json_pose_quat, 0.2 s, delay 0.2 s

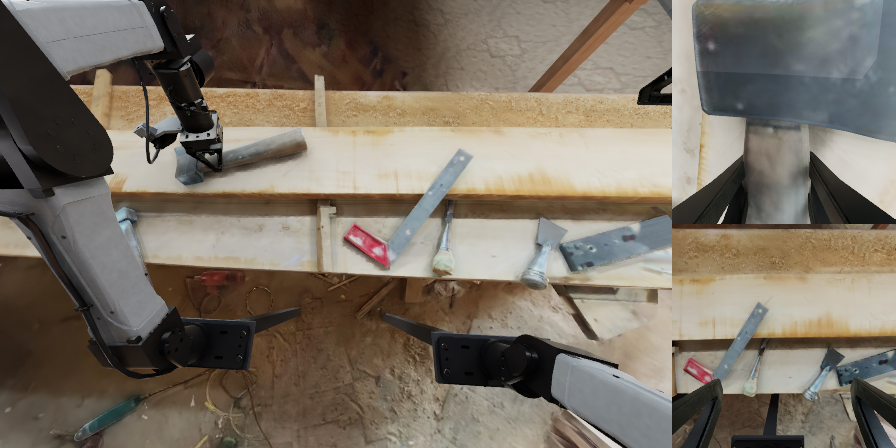R 278 -319 354, 47 -1 -88, 2 -100 2, 98. L 384 313 72, -30 7 -95, 91 32 -27, 41. Camera 91 4 496, 33 4 -94, 5 -100 -2
{"right": {"position": [0.278, -0.319, 0.354], "rotation": [0.006, 0.970, 0.011, 0.244], "gripper": 0.098}, "left": {"position": [0.384, 0.313, 0.072], "rotation": [0.143, -0.580, -0.800, 0.063], "gripper": 0.041}}

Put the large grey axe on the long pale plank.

{"left": {"position": [0.393, 0.310, 0.077], "rotation": [0.121, -0.573, -0.810, 0.026], "gripper": 0.022}}
